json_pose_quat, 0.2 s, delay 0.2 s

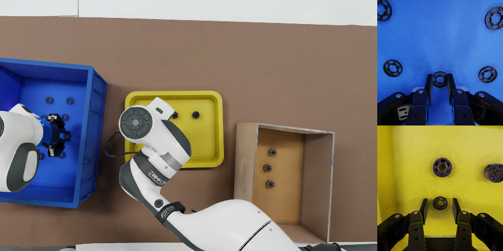R 500 88 18, 0 0 -100, 12 -99 0, 43. L 487 388 19, -1 0 -100, 100 2 -1, 23. Camera 457 2 862, 8 -4 -100, 0 -100 4
{"right": {"position": [0.500, 0.088, 0.018], "rotation": [0.000, 0.998, 0.058, -0.002], "gripper": 0.043}, "left": {"position": [0.487, 0.388, 0.019], "rotation": [0.002, -0.699, -0.715, 0.003], "gripper": 0.023}}

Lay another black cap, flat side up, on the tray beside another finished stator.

{"right": {"position": [0.500, 0.088, 0.038], "gripper": 0.054}, "left": {"position": [0.487, 0.388, 0.039], "gripper": 0.000}}
